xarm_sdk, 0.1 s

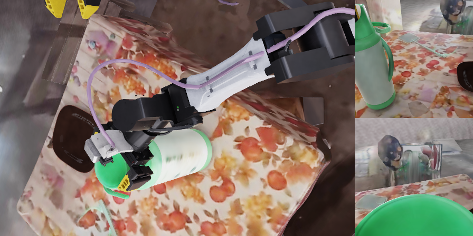R -507 97 160, -96 26 4, 26 96 1, 94. L -280 391 148, -92 -37 -12, -38 93 -1, 94. Camera -107 -298 711, -33 46 -83, 43 -71 -56
right.set_servo_cartesian([-507.4, 97.0, 160.5, 11.3, -87.6, -26.6])
right.set_gripper_position(845)
left.set_servo_cartesian([-279.9, 391.4, 147.6, -172.9, -83.2, -164.9])
left.set_gripper_position(849)

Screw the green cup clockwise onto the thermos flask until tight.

right.set_servo_cartesian([-506.2, 96.9, 163.7, 20.3, -87.4, -35.5])
right.set_gripper_position(794)
left.set_servo_cartesian([-279.7, 391.2, 147.4, -172.9, -83.2, -165.0])
left.set_gripper_position(850)
